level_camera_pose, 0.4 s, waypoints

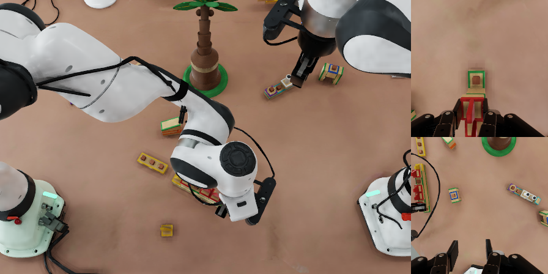R 198 645 423, 0 100 0, 52 0 86, 42. L 49 969 226, 0 100 0, -47 -1 -88, 31. Camera 1048, -2 92 40, 100 2 0
R550661356500600500552500586042 L512742307500600500453499412031

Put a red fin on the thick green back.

R549661356500600500552500586043 L511743306500600500453500412000
